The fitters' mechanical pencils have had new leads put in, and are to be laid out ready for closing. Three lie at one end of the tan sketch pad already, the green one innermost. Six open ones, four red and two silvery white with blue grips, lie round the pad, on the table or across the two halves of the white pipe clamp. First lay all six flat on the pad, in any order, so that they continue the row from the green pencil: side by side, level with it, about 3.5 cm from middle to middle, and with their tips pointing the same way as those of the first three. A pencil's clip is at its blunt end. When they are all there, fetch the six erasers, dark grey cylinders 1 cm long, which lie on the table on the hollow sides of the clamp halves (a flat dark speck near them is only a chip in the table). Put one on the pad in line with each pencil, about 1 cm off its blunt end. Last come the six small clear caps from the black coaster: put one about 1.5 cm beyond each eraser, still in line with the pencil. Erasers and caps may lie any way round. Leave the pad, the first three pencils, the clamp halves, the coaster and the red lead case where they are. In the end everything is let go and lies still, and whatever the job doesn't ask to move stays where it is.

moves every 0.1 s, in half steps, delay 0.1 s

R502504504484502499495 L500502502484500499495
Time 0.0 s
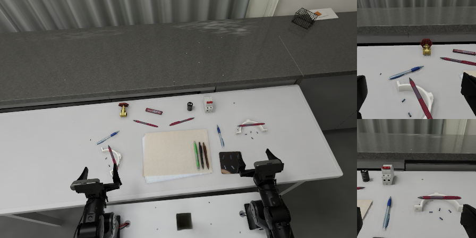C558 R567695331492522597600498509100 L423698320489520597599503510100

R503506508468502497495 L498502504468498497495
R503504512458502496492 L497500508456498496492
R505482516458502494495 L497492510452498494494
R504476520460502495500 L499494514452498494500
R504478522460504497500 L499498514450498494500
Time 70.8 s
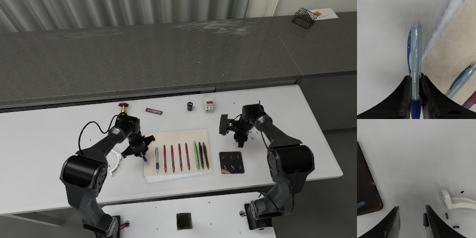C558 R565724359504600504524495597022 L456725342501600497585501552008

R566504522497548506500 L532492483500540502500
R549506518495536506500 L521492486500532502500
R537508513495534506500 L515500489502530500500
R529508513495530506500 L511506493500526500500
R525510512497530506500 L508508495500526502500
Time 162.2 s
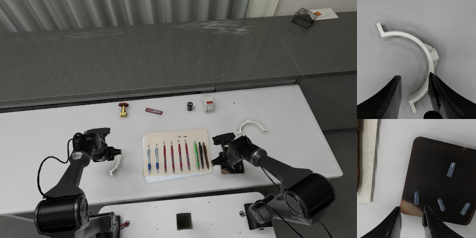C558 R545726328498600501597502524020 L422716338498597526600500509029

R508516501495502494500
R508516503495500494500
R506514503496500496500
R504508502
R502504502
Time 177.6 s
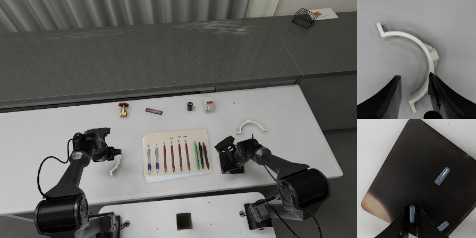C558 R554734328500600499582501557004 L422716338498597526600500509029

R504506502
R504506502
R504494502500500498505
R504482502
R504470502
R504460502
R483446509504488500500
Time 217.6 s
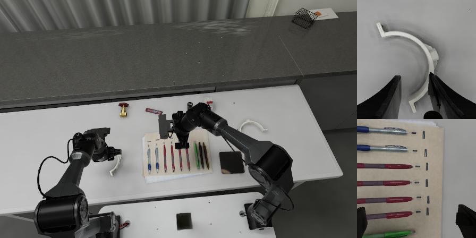C558 R494701353471594516491480598090 L422716338498597526600500509029

R504510504
R499512506
R499512506
R499512506
R499512506
R497510506
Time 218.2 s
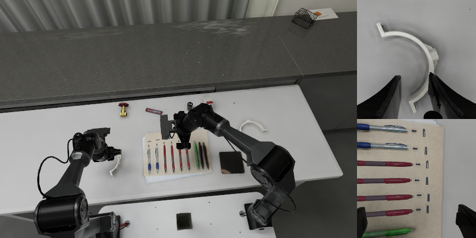C558 R495701352471594517491480598090 L422716338498597526600500509029

R500510504
R500508502
R500508502
R500504500
hold
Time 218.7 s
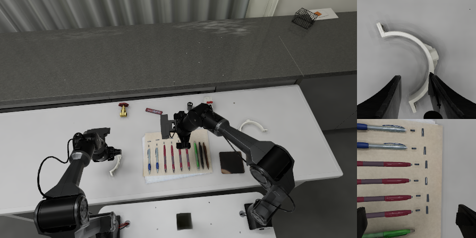C558 R495702353471594517492480598090 L422716338498597526600500509029

hold
hold
hold
hold
hold
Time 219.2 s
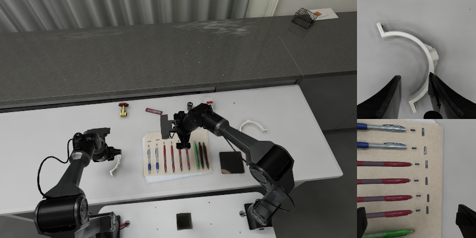C558 R495702353471594517492480598090 L422716338498597526600500509029

hold
hold
hold
hold
hold
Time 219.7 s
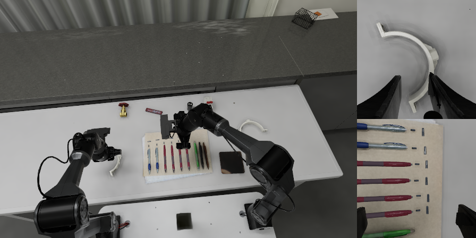C558 R495702353471594517492480598090 L422716338498597526600500509029

hold
hold
hold
hold
hold
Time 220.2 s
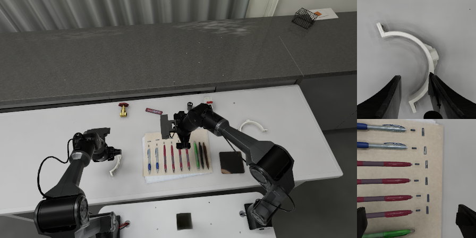C558 R495702353471594517492480598090 L422716338498597526600500509029

done
